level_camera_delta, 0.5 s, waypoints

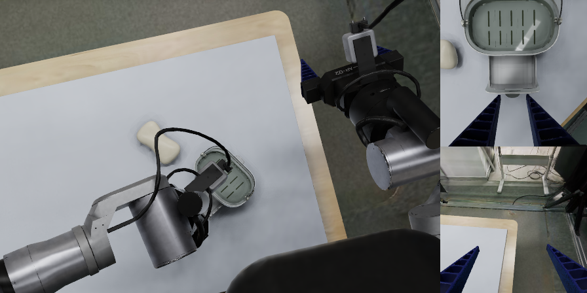R 193 898 327, -28 58 76, 94 2 34, 103. L -63 1056 64, 12 99 12, 71 0 -71, 40. Camera 1125, 0 98 18, 100 0 0

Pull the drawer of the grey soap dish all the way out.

L500488498500500499556
